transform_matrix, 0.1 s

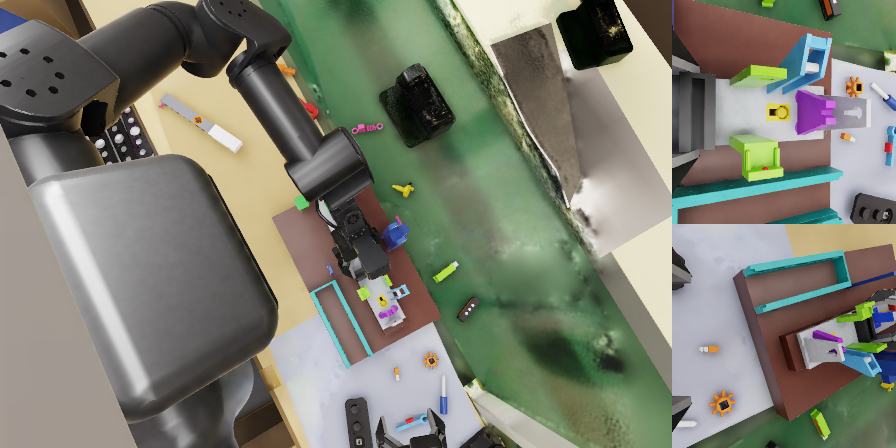R 200 -331 151, 20 55 -81, 94 -34 0, 83. L 277 -38 92, -1 -54 -84, -100 2 0, 56. Camera 192 -67 973, 8 16 -98, 88 -48 0
right matrix: 0.276 0.940 0.202 0.200 0.760 -0.342 0.552 -0.331 0.588 0.001 -0.809 0.151; gripper: 0.083
left matrix: -0.013 -1.000 -0.012 0.277 -0.844 0.018 -0.536 -0.038 0.537 0.003 -0.844 0.092; gripper: 0.056

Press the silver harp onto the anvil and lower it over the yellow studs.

right gripper: 0.082
left matrix: -0.014 -1.000 -0.013 0.277 -0.843 0.019 -0.537 -0.038 0.537 0.003 -0.843 0.088; gripper: 0.043
